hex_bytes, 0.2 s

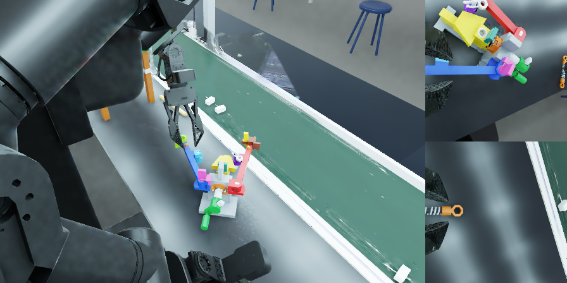R 97 691 258, 59 80 11, 18 0 -98, 30. L -67 593 658, 17 85 -50, -94 -1 -33, 31. Camera 717, 0 66 75, 100 0 0

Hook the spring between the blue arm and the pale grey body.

80A808831800800800AD1800800800800800800A98
